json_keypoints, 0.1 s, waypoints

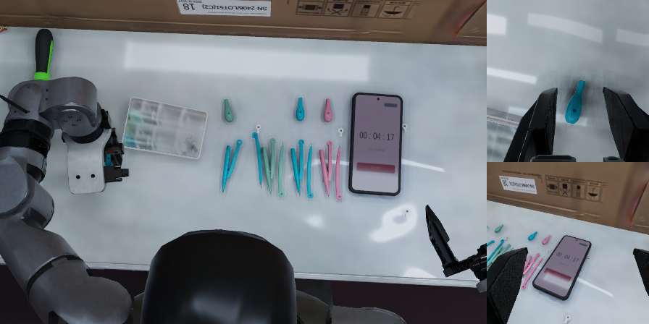R 165 -282 185, 90 36 -25, 37 -93 -3, 82. L 215 215 29, -33 -3 -94, -14 99 1, 35. Camera 74 -10 900, 18 1 -98, 4 -100 0
{"right": {"points": [57.7, -325.2, 214.7, 146.7, -234.2, 186.5, 184.1, -329.3, 183.0]}, "left": {"points": [253.9, 218.6, 142.1, 210.9, 241.9, 29.1, 218.4, 187.7, 28.4]}}

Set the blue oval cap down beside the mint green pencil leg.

{"right": {"points": [57.7, -325.2, 214.8, 146.7, -234.2, 186.5, 184.1, -329.2, 183.1]}, "left": {"points": [255.4, 214.2, 145.3, 218.6, 245.0, 31.9, 215.7, 189.9, 31.3]}}
